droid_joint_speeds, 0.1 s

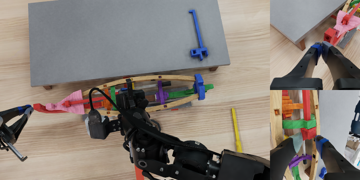R joints 24 13 -68 89 -25 13 -49, 309 17 117, 70 16 -70, 70 2 71, 22. L joints -23 -47 53 36 -14 -41 -60, 305 235 119, 61 -73 -31, -77 -64 0, 0. Camera 130 14 824, 26 -3 -97, -12 -99 0

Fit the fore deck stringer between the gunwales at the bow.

[0.00, 0.00, 0.00, 0.00, 0.00, 0.00, 0.01, 0.86, 0.00, 0.00, 0.00, 0.00, 0.00, 0.00, 0.00, 1.00]
